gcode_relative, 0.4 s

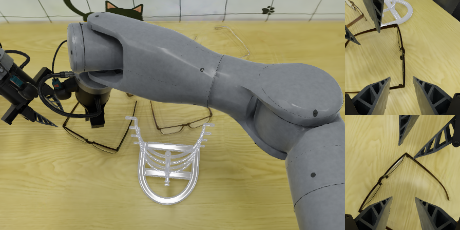R 362 171 109, -8 26 -96, 98 22 -2, 30. L 354 252 82, -34 -56 -75, -87 50 2, 29. Camera 99 -10 849, 32 0 -95, 0 -100 0

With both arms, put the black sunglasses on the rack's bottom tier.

T1 G91 G1 X0.0 Y0.0 Z0.0 A0.0 B0.0 C0.0 S29.2
T2 G91 G1 X-11.6 Y-10.6 Z-15.4 A0.0 B0.0 C-0.2 S28.7
